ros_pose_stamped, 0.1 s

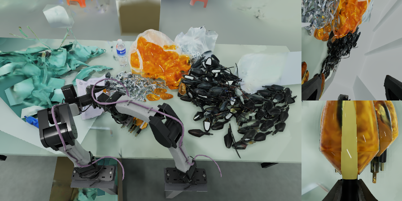R 254 83 114, 24 -12 -96, -54 -84 -4, 16. L 379 205 180, 56 -82 -13, 34 8 94, 71. Camera -163 -43 901, 57 0 -82, 3 -100 2
right_pose: {position: {x: 0.2542, y: 0.0827, z: 0.1137}, orientation: {x: 0.949, y: -0.284, z: 0.135, w: 0.021}}
right_gripper: {position: 0.0156}
left_pose: {position: {x: 0.3790, y: 0.2051, z: 0.1801}, orientation: {x: 0.673, y: 0.338, z: 0.085, w: 0.652}}
left_gripper: {position: 0.0706}

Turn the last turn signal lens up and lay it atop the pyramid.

right_pose: {position: {x: 0.2492, y: 0.0695, z: 0.1119}, orientation: {x: 0.952, y: -0.271, z: 0.136, w: 0.050}}
right_gripper: {position: 0.0000}
left_gripper: {position: 0.0716}
